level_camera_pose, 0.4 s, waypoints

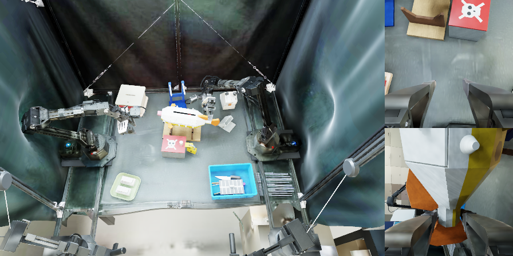R 106 1190 791, -4 26 -97, -15 95 26, 29. L -289 1181 727, 46 89 4, 8 0 -100, 40. Camera 1340, 1 85 53, 100 -1 0
R527798448496526403485595526029 L428795432546589504508500400040

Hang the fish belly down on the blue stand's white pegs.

R523785447479560423471571564000
